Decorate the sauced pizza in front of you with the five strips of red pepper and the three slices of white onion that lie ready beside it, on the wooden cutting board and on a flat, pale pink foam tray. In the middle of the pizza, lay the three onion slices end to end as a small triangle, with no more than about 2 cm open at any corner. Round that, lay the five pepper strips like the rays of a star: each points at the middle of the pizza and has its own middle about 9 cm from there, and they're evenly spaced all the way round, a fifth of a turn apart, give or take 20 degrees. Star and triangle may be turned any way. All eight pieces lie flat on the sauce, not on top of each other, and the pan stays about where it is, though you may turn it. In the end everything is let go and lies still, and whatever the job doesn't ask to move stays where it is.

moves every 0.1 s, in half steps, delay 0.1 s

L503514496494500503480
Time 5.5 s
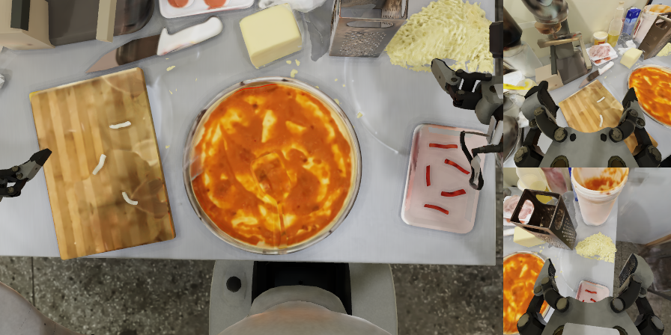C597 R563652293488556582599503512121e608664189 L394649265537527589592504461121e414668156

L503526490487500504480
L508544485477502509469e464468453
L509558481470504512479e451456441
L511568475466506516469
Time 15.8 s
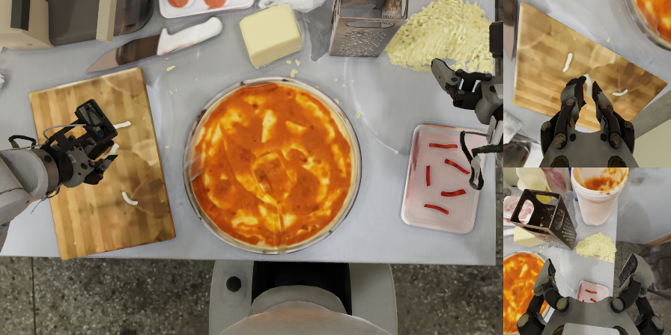C597 R563652293488556582599503512121e608664189 L413694253529594521557501418011e372613170

L566500487500530500490
L564500486500528502490e508360592
L560500486497528504490
L559506478495532505490
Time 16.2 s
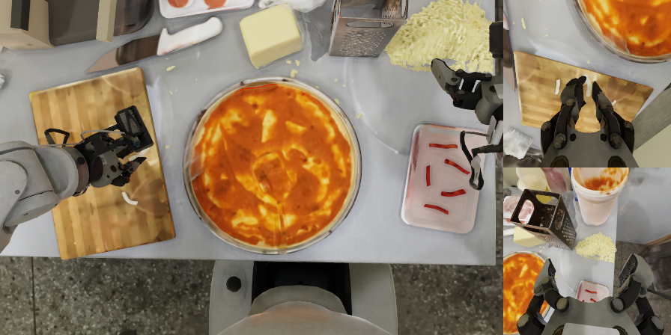C597 R563652293488556582599503512121e608664189 L425693252533593517543502410011e372597181

L567506483498530502490
L569504483498530500490
L567502485498530500490
L566502487500530500490
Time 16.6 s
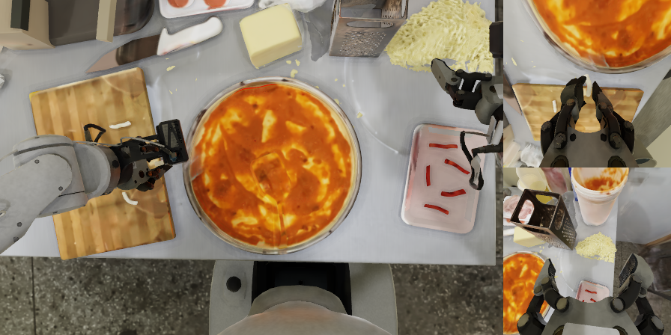C597 R563652293488556582599503512121e608664189 L438694250534593509522501403011e378585196

L568502487500530500490
L569502485498530500490
L568500487500530500490
L568500487500528500490
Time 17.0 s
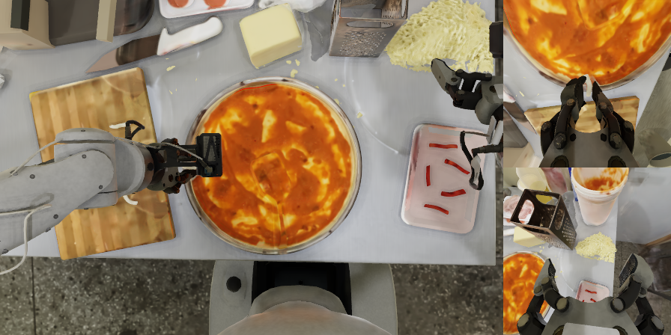C597 R563652293488556582599503512121e608664189 L452694248536593502502501400011e386582209

L570502487500528500490
L568502487500526500490e542506552
L568502491500526500490e542508548
L568502489498526500490
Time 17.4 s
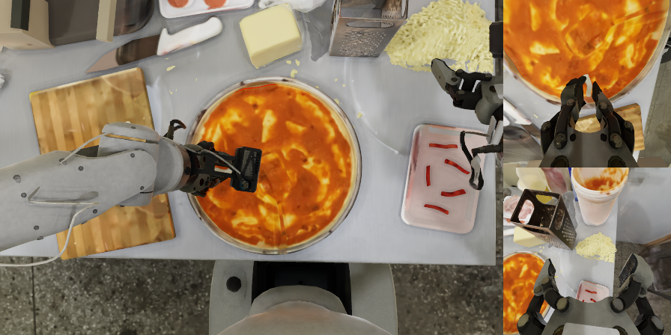C597 R563652293488556582599503512121e608664189 L466694246535594495482501402011e394581219

L541500493500514500490
L535504495500512500490
L539508493500514500490
L541506493500514500490
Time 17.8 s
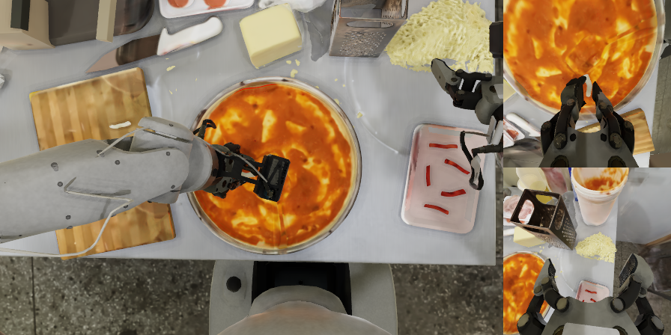C597 R563652293488556582599503512121e608664189 L476695244534594490469501405011e402581227

L525504495500508500490
L517510496498506500490
L514516498498506500490
L512516498500508500490
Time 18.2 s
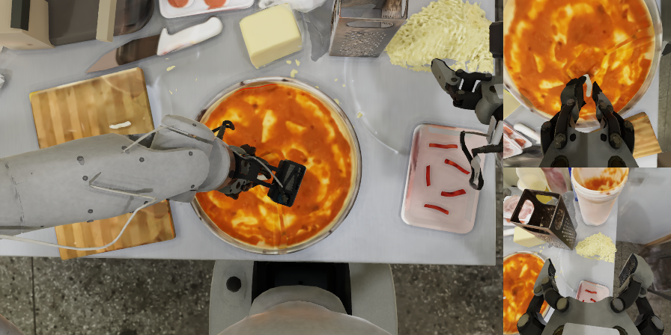C597 R563652293488556582599503512121e608664189 L480697244533594488464501407011e406582230

L508512497500506500490
L508510497500504500490
L508510499500504500490
L510512499500506498490
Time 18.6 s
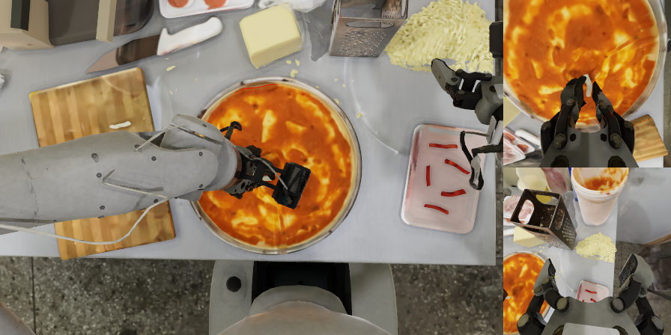C597 R563652293488556582599503512121e608664189 L482699243532594487461501408011e409584232

L508512499
L504506499
hold
hold
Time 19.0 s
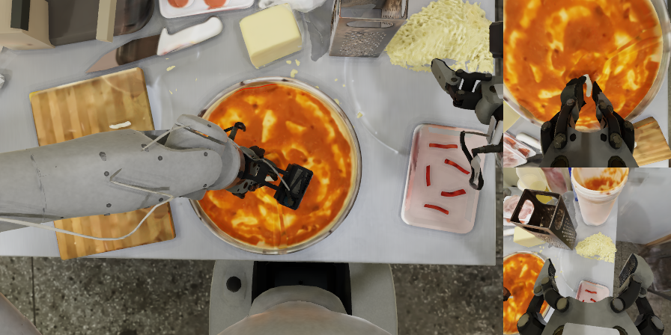C597 R563652293488556582599503512121e608664189 L483701243533594487459501409011e410586233

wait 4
L502510498
L504516497
L503514496
L500512498
L500512498
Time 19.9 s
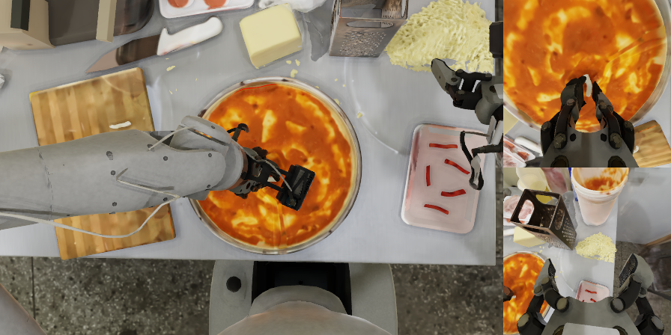C597 R563652293488556582599503512121e608664189 L483703243533593487459501409011e410587234

L500514498
L500508498
L498508500
L498510500
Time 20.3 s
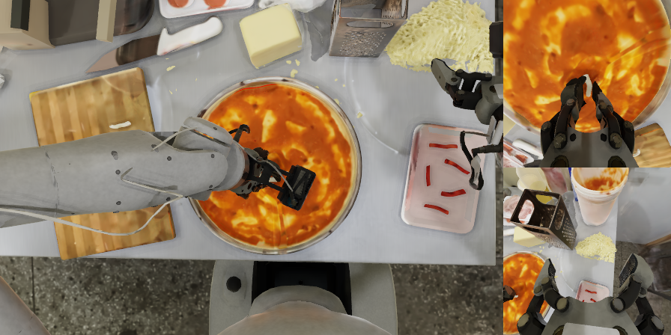C597 R563652293488556582599503512121e608664189 L484705243533593487459501409011e411588235

L498510500
L498506500
L498502500500500502514
L498502500500500502510
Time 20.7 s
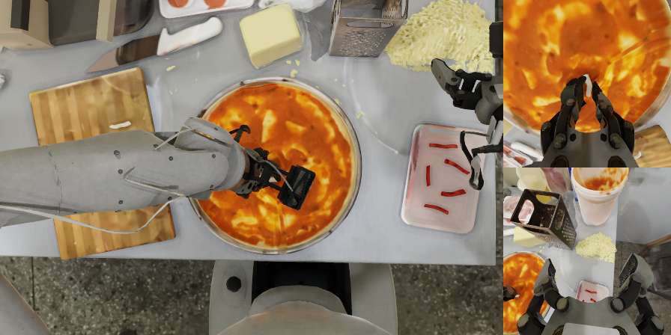C597 R563652293488556582599503512121e608664189 L484706243533594486459501409012e411589235

L498500502500500500507
hold
Le506494501
Le508494503
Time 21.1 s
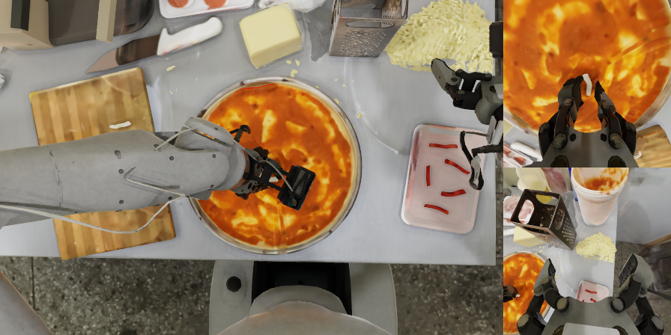C597 R563652293488556582599503512121e608664189 L483706243533594486459501409020e412589235

hold
hold
L500482500500500500506
L498464500500498500506
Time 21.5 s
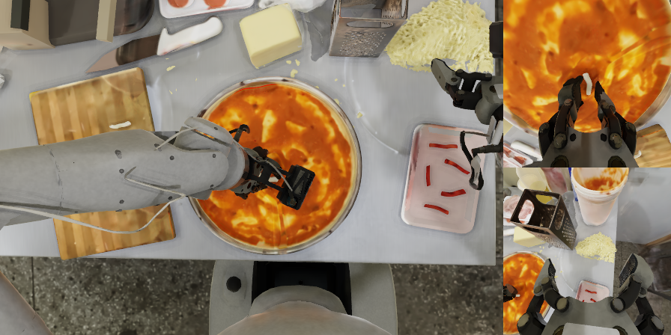C597 R563652293488556582599503512121e608664189 L483705243532594486459501409022e411587234

L483452506500494500500
L470448512500492500500
L453462518500488500500
L443476521500488500500
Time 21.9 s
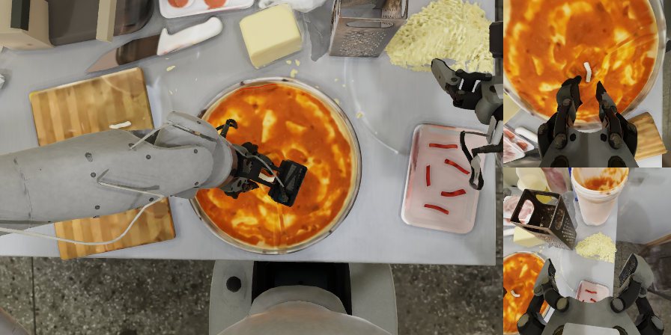C597 R563652293488556582599503512121e608664189 L477696245533594488465501406025e405582229

L439488520500488500500
L439494522500486500500
L437498522500486500500e453510461
L436498526500486500500e453514461
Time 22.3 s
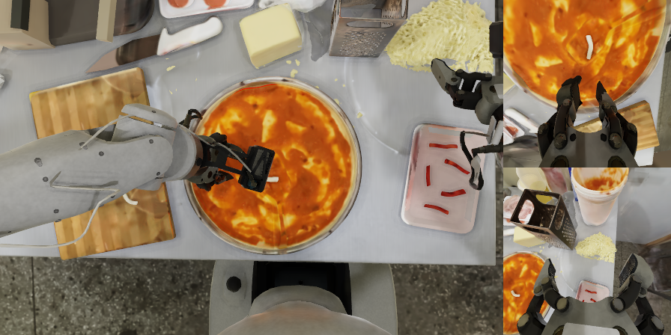C597 R563652293488556582599503512121e608664189 L464694249534594491473500404025e396581222

L438500524500484498500
L436500524500484500500
L436500524500484500500
L438498526502484500500
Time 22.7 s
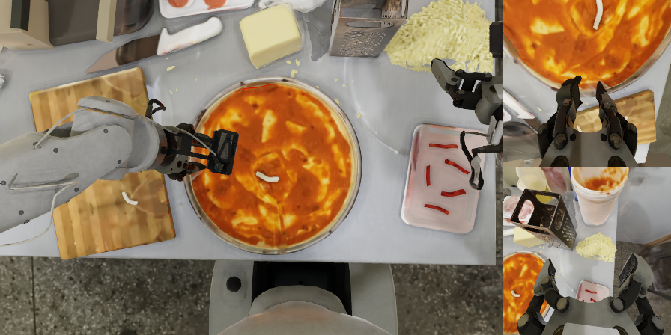C597 R563652293488556582599503512121e608664189 L452694254535594495483500401025e389583214

L436500524500486500500
L436500524500486500500
L436500526500484500500
L438498524500484500500
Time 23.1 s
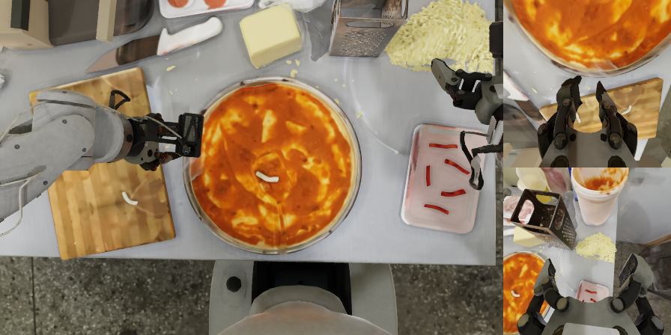C597 R563652293488556582599503512121e608664189 L439694259535594498494500400025e384585208

L436498524502484500500
L436500524500486498500
L436500524500486498500e495498489
L438500524500486500500e499494494
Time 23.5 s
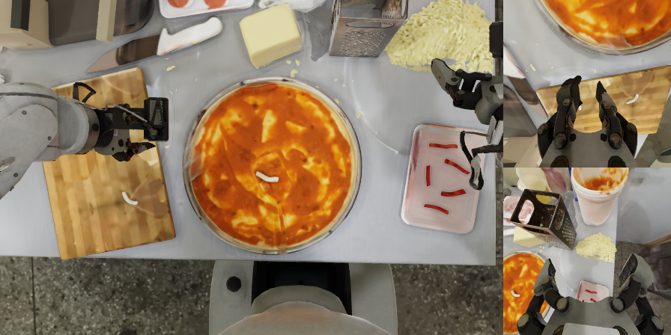C597 R563652293488556582599503512121e608664189 L426694263536593502504500400025e381587204

L462500513500492502500
L468500512502494502500
L464500513500494500500
L462500515500492500500
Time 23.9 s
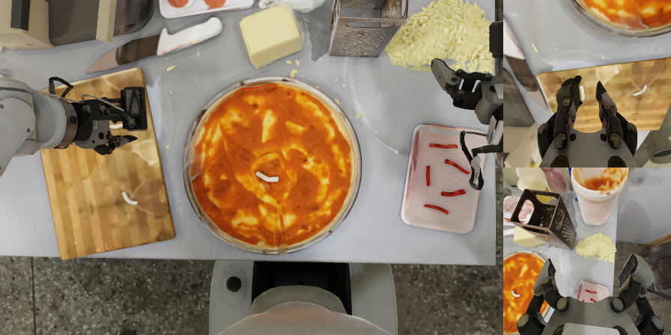C597 R563652293488556582599503512121e608664189 L418694266535594504510500400025e381586204

L475500509e507488507
L483502504e511484510
L481502508500498502500
L481502508
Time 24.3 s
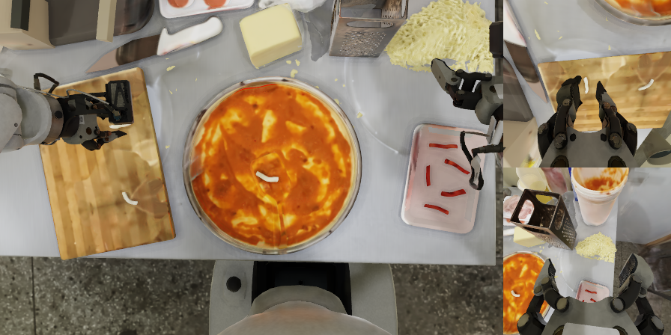C597 R563652293488556582599503512121e608664189 L413694268535594505512501401025e381585204

L488504502500496500500
L488504502
L488504502e512484514
L488502502500498500500e516482516
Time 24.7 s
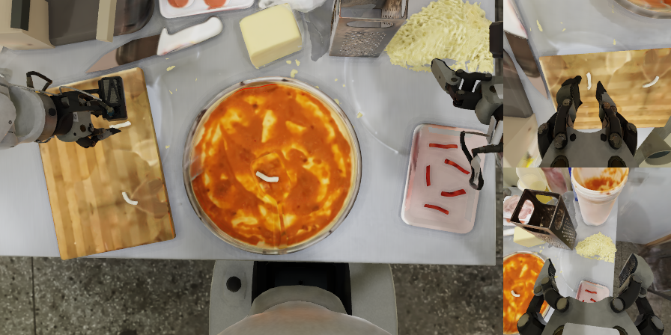C597 R563652293488556582599503512121e608664189 L411695269535593506515501401025e382585205

L486500502
L494500503
hold
hold
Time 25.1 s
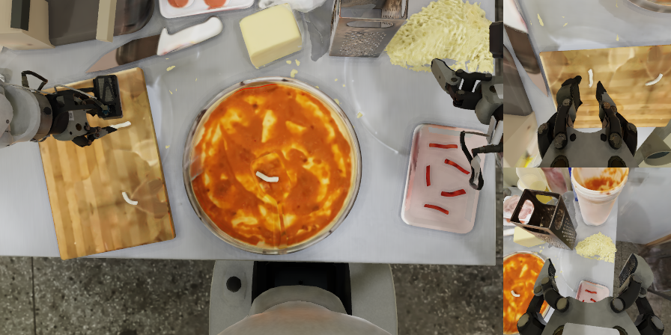C597 R563652293488556582599503512121e608664189 L409695270534594506515501401025e383583206

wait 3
L500512498498498500500
L501526496
L503518496
L503516496
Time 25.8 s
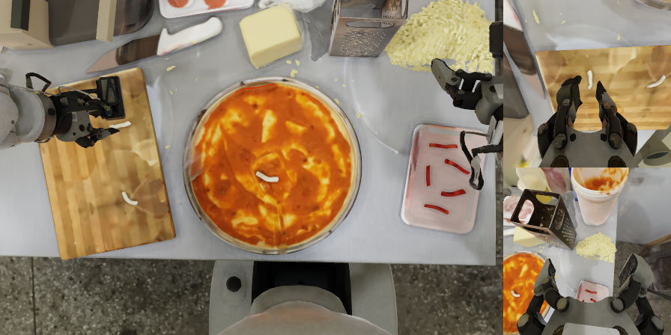C597 R563652293488556582599503512121e608664189 L409698269534594505516500401025e384584208

L502518500
L503520496e512496518
L502510498e512490516
L498508498
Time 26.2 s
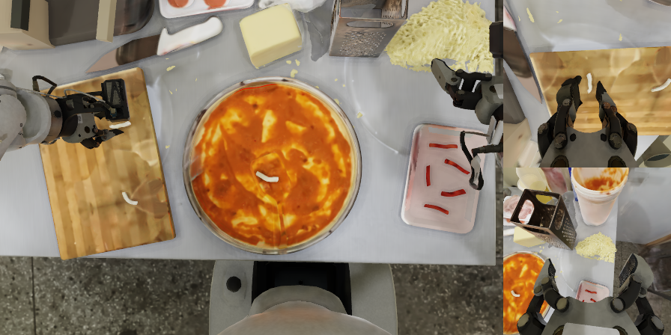C597 R563652293488556582599503512121e608664189 L409701269534594506516500401025e385585210

L500508502
L500512500
L502510500
L502508500
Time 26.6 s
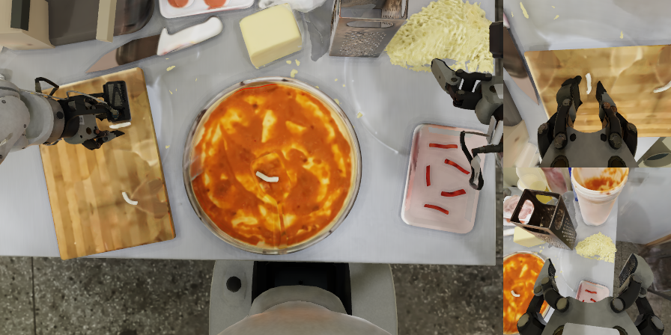C597 R563652293488556582599503512121e608664189 L409704268534594505516500401025e386585211

L502508502
L502506502502500498474e509496511
L502502502502500498474e509494509
L498500498500500500487
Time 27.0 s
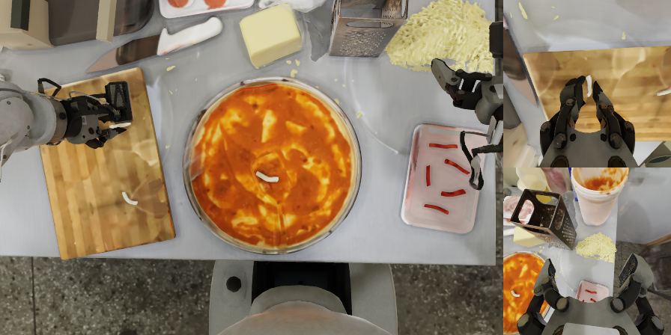C597 R563652293488556582599503512121e608664189 L409705269535594506516501401011e387585212

L500498500500500500492
L500498502500500500492
L502500500500500500492
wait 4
L502482500
L504464501500498500492
L521454497500494500492
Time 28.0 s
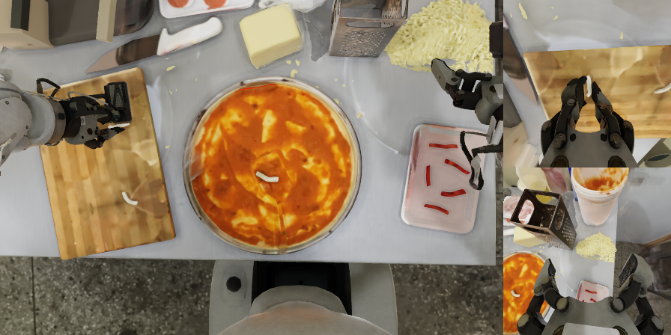C597 R563652293488556582599503512121e608664189 L410701268534594506516500401008e387582211

L538456491500492500492
L554468487500492498492
L560480486500492498492
L563490482500492500492
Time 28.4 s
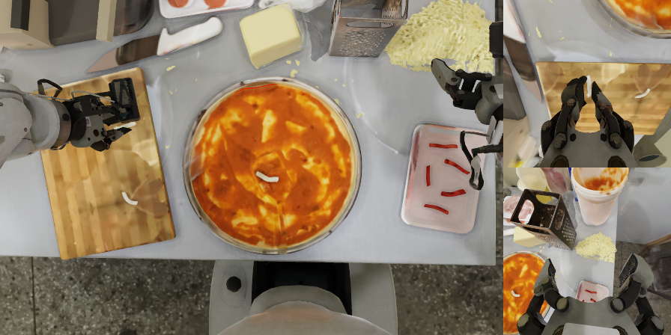C597 R563652293488556582599503512121e608664189 L419695266534594509523500403008e387577209

L565494482500492500492
L565498482500492500492
L567498485500492500492
L567498483498492500492
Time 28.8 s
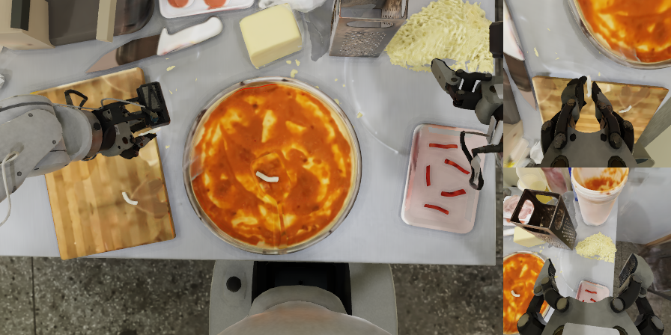C597 R563652293488556582599503512121e608664189 L432694263533594512531501405008e390574210

L567498481498492498492e507502509
L565500480500492498492e505506511
L567500481500490498492
L567500479498492500492
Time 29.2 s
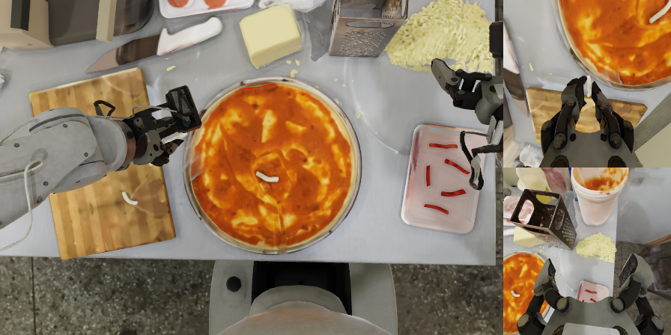C597 R563652293488556582599503512121e608664189 L445694260532594515539501408008e393574213

L567500479498492500492
L567500481500492500492
L567502479498492500492
L567502479498492500492e519514527
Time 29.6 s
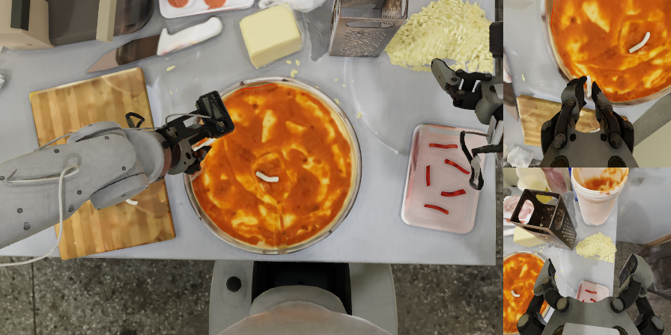C597 R563652293488556582599503512121e608664189 L459694257531594517546501411008e397574218

L567500481500492498492e518518529
L569500479498492498492
L567502481498494500492
L542502487
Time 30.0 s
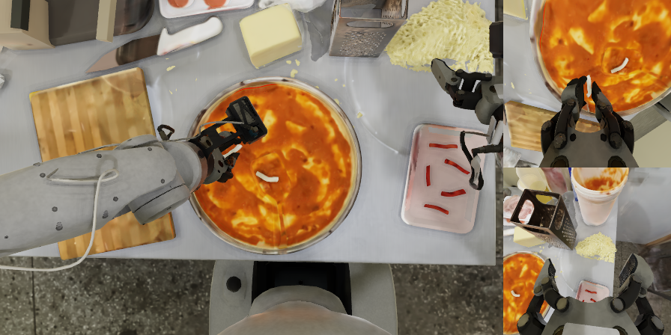C597 R563652293488556582599503512121e608664189 L472694254529594519552501415008e402576224

L534504488500498498492
L538506491500494498492
L540506485
L527504492500498500492
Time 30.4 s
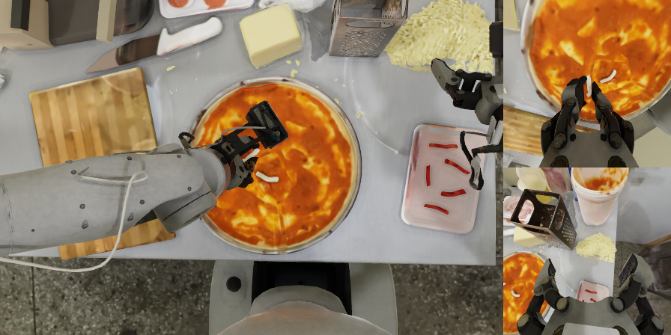C597 R563652293488556582599503512121e608664189 L479695251529594519554500416008e407578228

L517510496
L513516496
L510516497500498500492
L508512501e501520508
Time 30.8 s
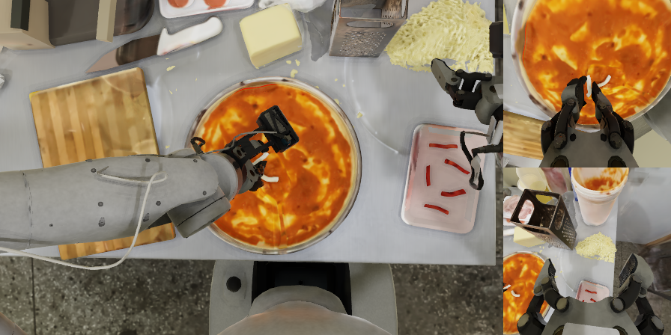C597 R563652293488556582599503512121e608664189 L481698250528594520556501417008e409580231

L508512501500498498492e499518508
L508512501
L506510501500496500492
L508510501
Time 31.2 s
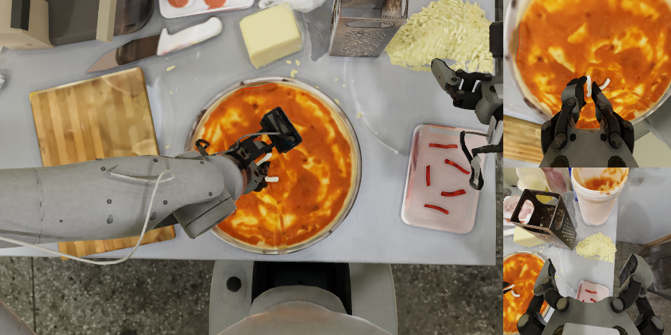C597 R563652293488556582599503512121e608664189 L482700250528594520557501418008e410583233

L506506503
hold
hold
hold
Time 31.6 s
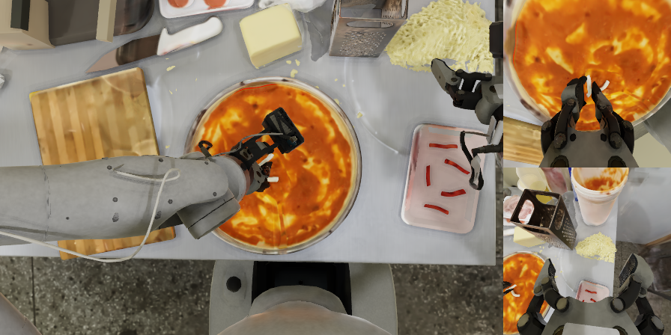C597 R563652293488556582599503512121e608664189 L483701250528594520557501418008e411584233

L502508502
L500516502
L500514500
L498512500
L498512500
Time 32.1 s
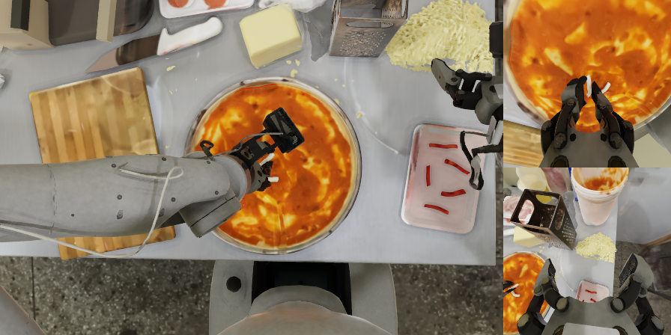C597 R563652293488556582599503512121e608664189 L483703250529594521557500418008e412585234

L498514500
L498512500
L498512502
L498508502
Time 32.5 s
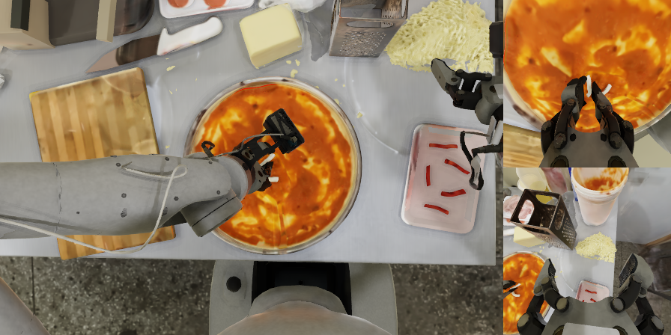C597 R563652293488556582599503512121e608664189 L483705250529594521557501418008e412587235

L498506500
L500502500500500500514
L498502502500500500510
L498500502500500500507
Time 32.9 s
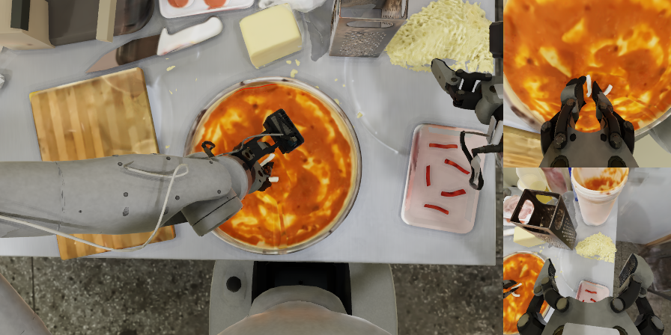C597 R563652293488556582599503512121e608664189 L483706250529594521557500418018e412587235

hold
hold
hold
L498482500500502500508
L498464500500504500508
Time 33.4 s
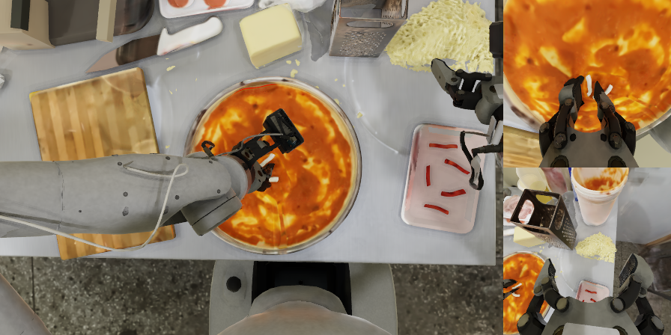C597 R563652293488556582599503512121e608664189 L483705250529594520557500418020e411585234

L484452496502514498505
L469448492502524498500
L447462489502526500500
L441474488502526498500
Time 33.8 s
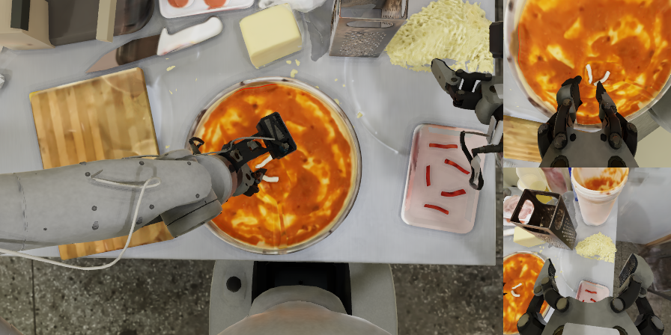C597 R563652293488556582599503512121e608664189 L477696249533593516543501410025e405578227

L435488485500526498500
L433494485500528498500
L433498485502528498500e446500449
L433498487502528498500e449506447
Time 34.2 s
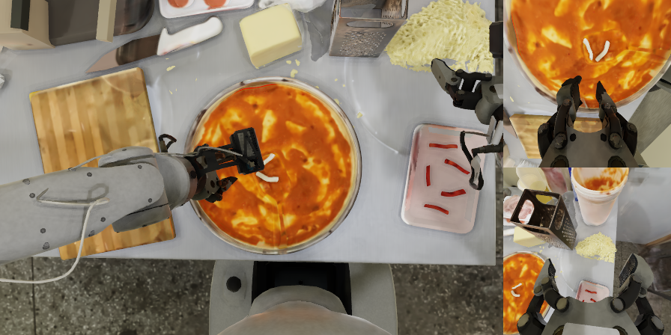C597 R563652293488556582599503512121e608664189 L464694245537593509521501402025e396575217

L435498485501530496500
L435498489501530496500
L435500489500530498500
L435500489502530498500
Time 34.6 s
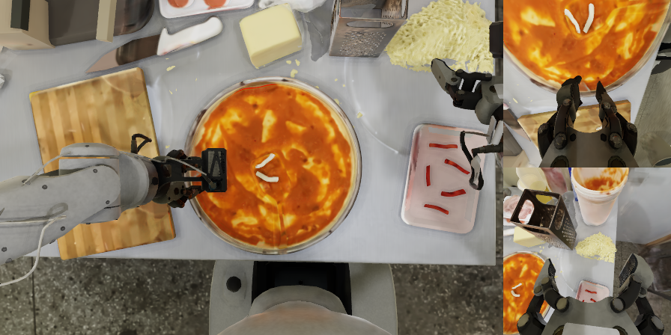C597 R563652293488556582599503512121e608664189 L451694241540592498496500400025e387576208

L435500489502530498500
L435500489500530498500
L435498489501530496500e473520462
L435500489501528496500e480514469
